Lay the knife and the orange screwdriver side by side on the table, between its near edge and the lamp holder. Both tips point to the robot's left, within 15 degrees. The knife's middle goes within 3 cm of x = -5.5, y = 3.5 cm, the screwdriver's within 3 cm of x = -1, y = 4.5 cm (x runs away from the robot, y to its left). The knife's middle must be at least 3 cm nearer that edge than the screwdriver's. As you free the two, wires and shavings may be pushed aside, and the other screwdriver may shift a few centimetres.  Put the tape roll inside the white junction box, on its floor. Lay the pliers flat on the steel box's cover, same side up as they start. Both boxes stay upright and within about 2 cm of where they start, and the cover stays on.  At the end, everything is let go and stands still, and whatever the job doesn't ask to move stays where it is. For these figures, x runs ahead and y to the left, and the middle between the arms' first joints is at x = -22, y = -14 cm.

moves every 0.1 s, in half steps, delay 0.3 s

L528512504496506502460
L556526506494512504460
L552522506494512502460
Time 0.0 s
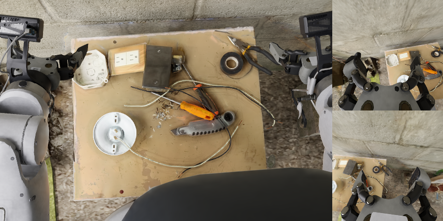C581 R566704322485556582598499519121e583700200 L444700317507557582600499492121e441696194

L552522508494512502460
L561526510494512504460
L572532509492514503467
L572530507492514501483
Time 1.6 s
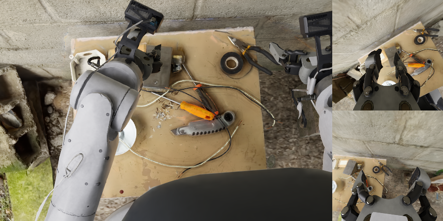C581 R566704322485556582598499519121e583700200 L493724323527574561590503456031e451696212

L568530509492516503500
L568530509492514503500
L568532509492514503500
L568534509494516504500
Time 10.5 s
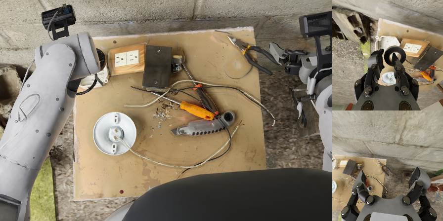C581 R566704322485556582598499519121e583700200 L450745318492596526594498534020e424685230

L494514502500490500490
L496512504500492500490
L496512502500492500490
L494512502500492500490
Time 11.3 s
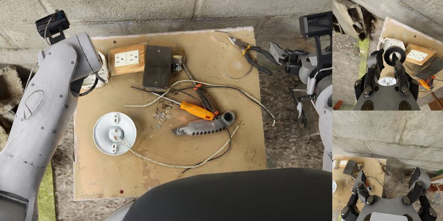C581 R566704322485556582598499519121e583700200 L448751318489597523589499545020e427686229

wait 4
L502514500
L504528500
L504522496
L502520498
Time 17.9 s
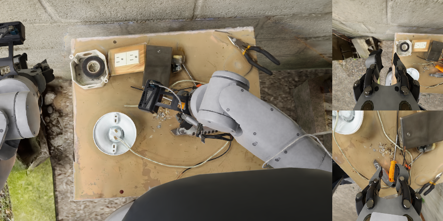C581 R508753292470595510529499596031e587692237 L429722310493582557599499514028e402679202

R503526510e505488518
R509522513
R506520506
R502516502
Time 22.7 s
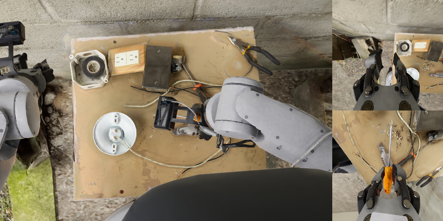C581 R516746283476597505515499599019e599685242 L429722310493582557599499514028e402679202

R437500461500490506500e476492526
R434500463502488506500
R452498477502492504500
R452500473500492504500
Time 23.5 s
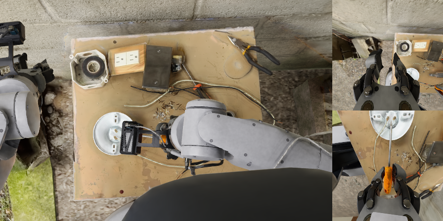C581 R494746270467594502504500600019e589686246 L429722310493582557599499514028e402679202

R442500468500492506500
R431498459500490506500e453500511
R452500471500492504500e467496514
R454506475502492504500
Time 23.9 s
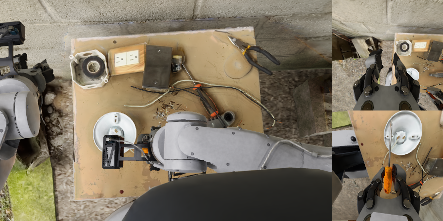C581 R484746264464593501498499600019e583686248 L429722310493582557599499514028e402679202

R444514470502490506500
R435516459499488508500
R456536469498492504500
R477550482
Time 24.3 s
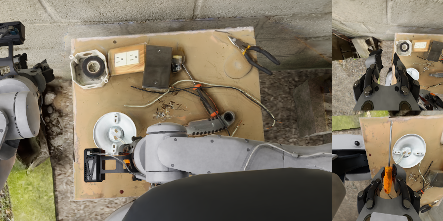C581 R473747259461592499492498600019e575686249 L429722310493582557599499514028e402679202

R489552487
R491532489
R495524492
R496524494
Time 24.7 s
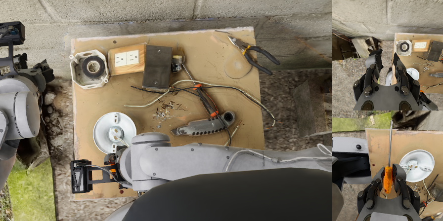C581 R467755255459591498489498599019e570688247 L429722310493582557599499514028e402679202

R498526494
R498522494
R498518496
R498516494
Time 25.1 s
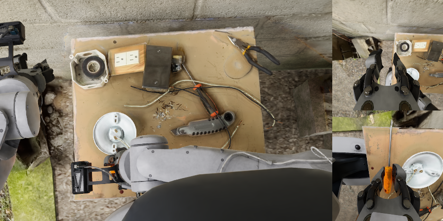C581 R467759255459591497489498599019e568689246 L429722310493582557599499514028e402679202

R498516494
R498516494
R498512496
R496506494
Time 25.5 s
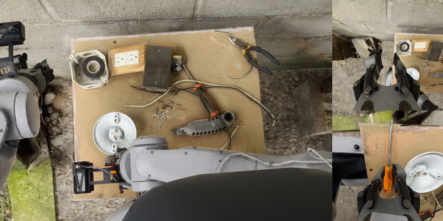C581 R467763255459591497489498599019e568689245 L429722310493582557599499514028e402679202

R496502494
R496502494
R498502496
R498502496
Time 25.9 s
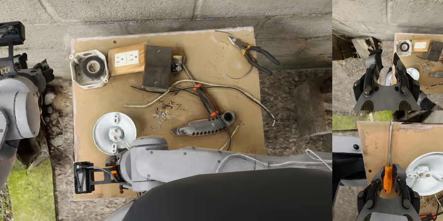C581 R467764255459591497489498599019e567689245 L429722310493582557599499514028e402679202

hold
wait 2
R500500500500500500514
R500500500500500500512
R500500500500500500508
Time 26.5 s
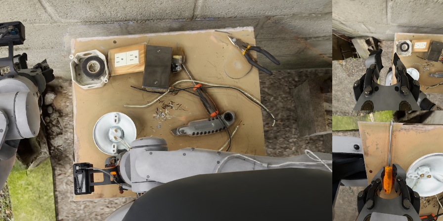C581 R466764254459591497489498599019e567689245 L429722310493582557599499514028e402679202

hold
hold
hold
R500468500
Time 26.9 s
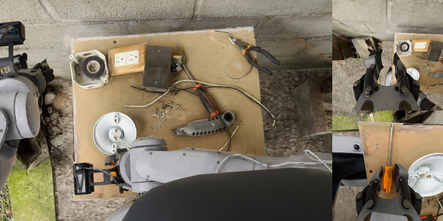C581 R466764254459591497489498599030e567689245 L429722310493582557599499514028e402679202

R500436500
R507408511
R519400519
R542432533504500496500
R559468540505498490500
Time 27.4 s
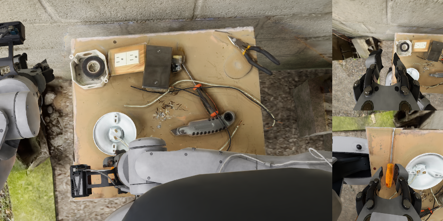C581 R467754253460591496488499599030e569688247 L429722310493582557599499514028e402679202

R569488543503498488500
R567490543503498490500
R569494543503498490500
R571498543503498488500e544466527
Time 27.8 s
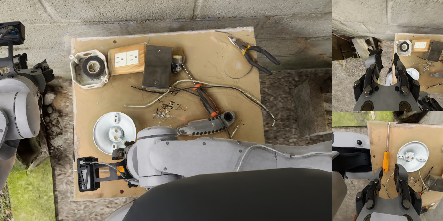C581 R476745259464593496487499599030e576685251 L429722310493582557599499514028e402679202

R544498529502500494500e528468528
R544498533504498494500
R558498534503496490500
R573500543503498488500
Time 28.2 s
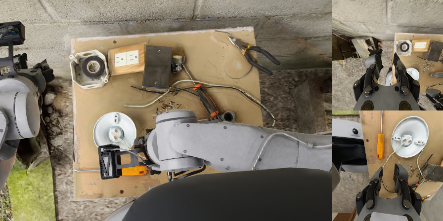C581 R488744265470595497485499599030e584681254 L429722310493582557599499514028e402679202

R544498529502500494500
R544502527502500494500e525468520
R556506530501498492500e529462522
R569510543503498488500
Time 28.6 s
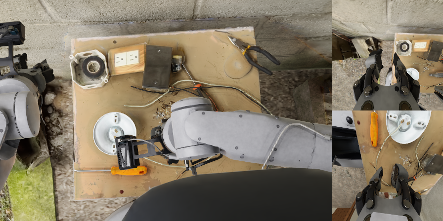C581 R498744271475597497483498598030e590676257 L429722310493582557599499514028e402679202

R546506531503500492500
R535510522502500494500
R533512520500498494500
R535514520500500494500e511478511
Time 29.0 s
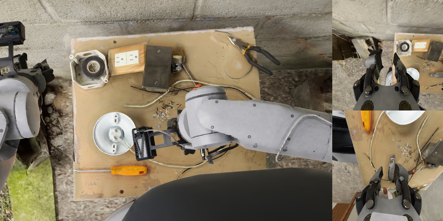C581 R508746276480598497481499598030e594671259 L429722310493582557599499514028e402679202

R529510518502500496500e511476513
R525506518
R521504514502500496500
R517506511
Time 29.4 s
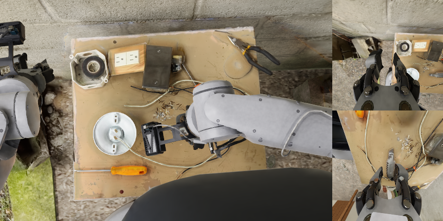C581 R513749278483598497479499598030e596669260 L429722310493582557599499514028e402679202

R517506511500500496500
R517506513e503484508
R517504513e503484510
R513500511
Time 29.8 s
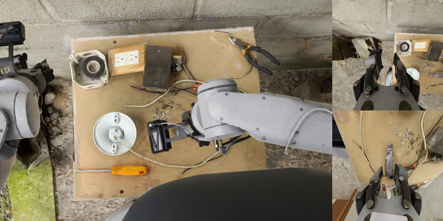C581 R515750280485599497478499598030e597667261 L429722310493582557599499514028e402679202

R508500507
R504498504
R504498504
R504498504
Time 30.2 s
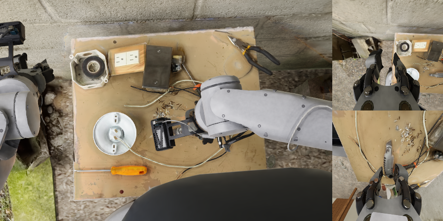C581 R517750281485599497478499598030e598666261 L429722310493582557599499514028e402679202

R504498504
R504500502
hold
hold
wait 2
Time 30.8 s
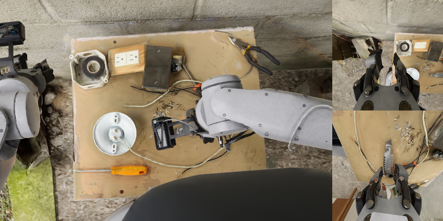C581 R518750281485599497479499598030e598666261 L429722310493582557599499514028e402679202

R500520500500500498522
R500538498500502498522
R501544492500502500514
R499532492
R498526494
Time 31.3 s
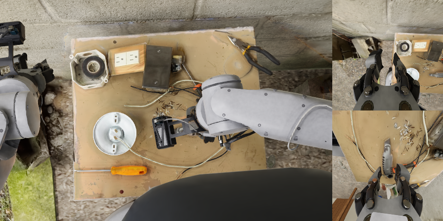C581 R518754282486599498479499598049e598667261 L429722310493582557599499514028e402679202

R496524496
R498522494
R498518494
R498518496
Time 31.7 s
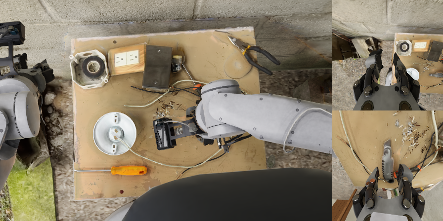C581 R518759282486599499480498598051e596669260 L429722310493582557599499514028e402679202

R498518496
R498518496
R496512494
R496506494
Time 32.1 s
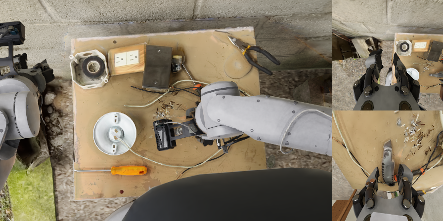C581 R518762282486599499480498598051e595670260 L429722310493582557599499514028e402679202

R496504496
R498504498
R498502496
hold
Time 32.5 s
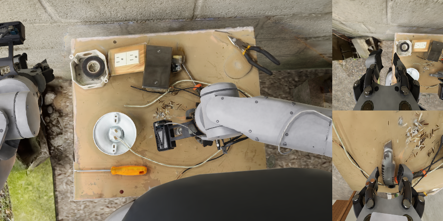C581 R518764281486599499480498598051e595670259 L429722310493582557599499514028e402679202

hold
hold
R500500500500500500460
R500500500500500500460
R500500500500500500460
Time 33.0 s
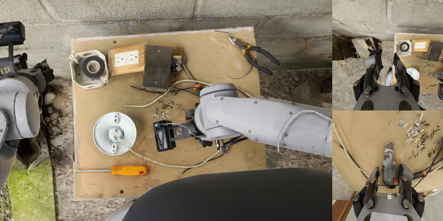C581 R518764281486599498480499598051e595671259 L429722310493582557599499514028e402679202

R500500500500500500460
R500500500500500500460
R489482487495500512490
R480464477492500524490
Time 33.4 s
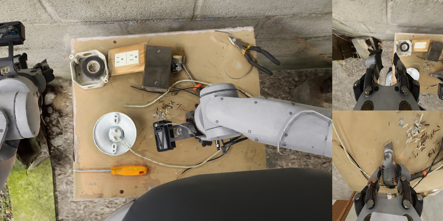C581 R518764281486599498480499598040e595670259 L429722310493582557599499514028e402679202

R466460476492502526490
R456468475492502522490
R456474477495502518490
R459444483497502510490
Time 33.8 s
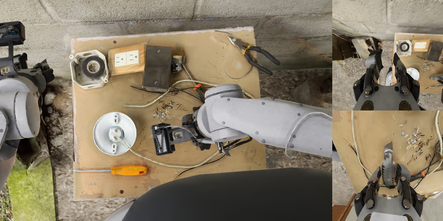C581 R514759277474596494479500598040e598670258 L429722310493582557599499514028e402679202

R457412485500500506490
R468434500
R486474505e498504500
R500498506e498508494
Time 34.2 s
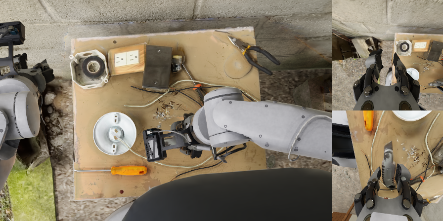C581 R505748271466594491480503598040e599670258 L429722310493582557599499514028e402679202

hold
hold
hold
hold
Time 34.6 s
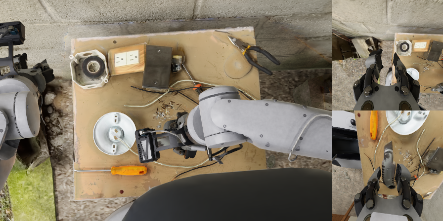C581 R503745272465593492480501598040e599669258 L429722310493582557599499514028e402679202

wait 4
R475498484500504496490
R450500466501506492490
R451498462
R451500462500502496490
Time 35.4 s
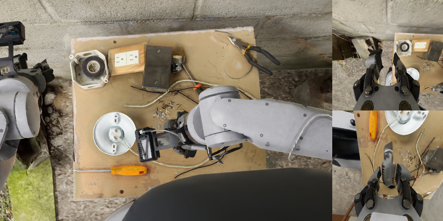C581 R502745272467594493482500598040e597670259 L429722310493582557599499514028e402679202

R447502462501508492490
R433500449501504492490
R458502467
R458502467500502496490
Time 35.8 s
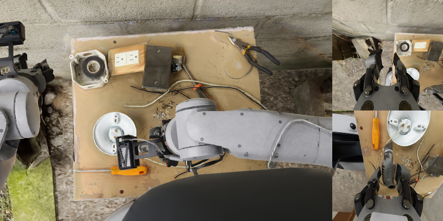C581 R492745266471595495486500599040e587673260 L429722310493582557599499514027e402679202

R450504466501508492490
R433500451499504492490e417498506
R458498467e447486512
R460498475502502496490
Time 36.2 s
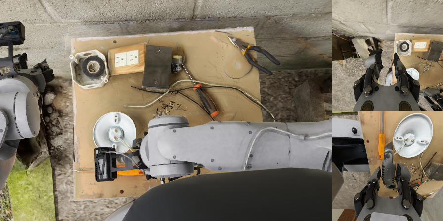C581 R482745260475597497490500600040e576675261 L429722310493582557599499514028e402679202

R450500472505506492490
R435500453503506492490
R458500465e444484500
R462510469498502494490e444480498
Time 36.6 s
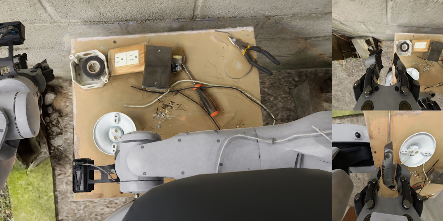C581 R473745254480598499494500600040e563674261 L429722310493582557599499514028e402679202

R456520477503506490490
R448518466503506492490
R466534470
R483546483
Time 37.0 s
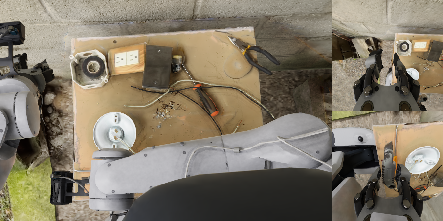C581 R463747248484599500498499600040e551673258 L429722310493582557599499514027e402679202

R495548490
R497530492e488500493
R498524494e492500495
R500524502
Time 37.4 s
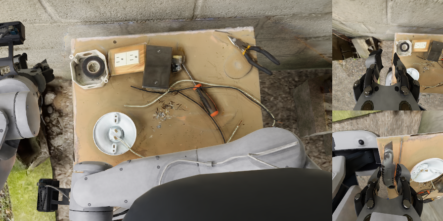C581 R458755244486599501499499600040e543674254 L429722310493582557599499514028e402679202

R502524500
R502520494
R500518496
R500518496
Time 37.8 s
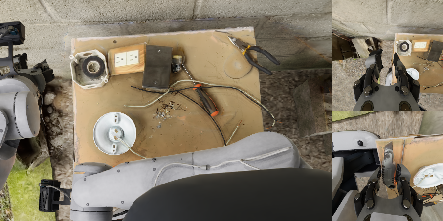C581 R458759244486599501499499600040e541675252 L429722310493582557599499514028e402679202

R502516496
R502516496
R500512496
R500506496
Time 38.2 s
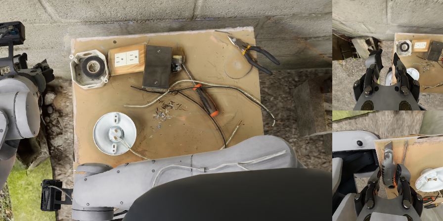C581 R458762244486599501499499600040e541676251 L429722310493582557599499514027e402679202

hold
hold
hold
hold
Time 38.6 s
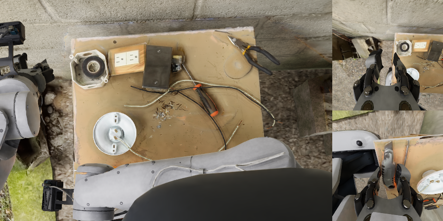C581 R458764243486599501499499600040e540677250 L429722310493582557599499514027e402679202

hold
R500500500500500500514
R500500500500500500512
R500500500500500500510
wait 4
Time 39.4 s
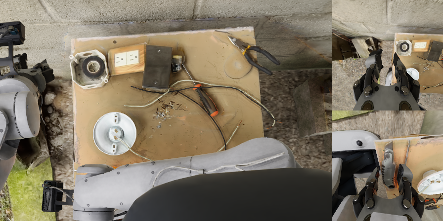C581 R458764243486599501499499600051e540676251 L429722310493582557599499514027e402679202

R500466500
R500432500
R503400510
R513390519
R531426538502504502500
R549466552502508502500
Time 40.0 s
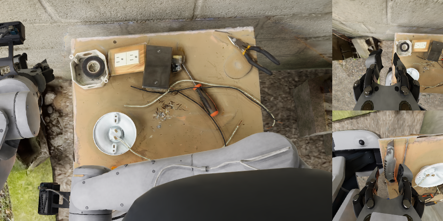C581 R458752242487599500499500600051e543674254 L429722310493582557599499514027e402679202

R564488557502512500500
R540492537502508500500e538472533
R540498537500508500500e536466533
R551500550502508500500
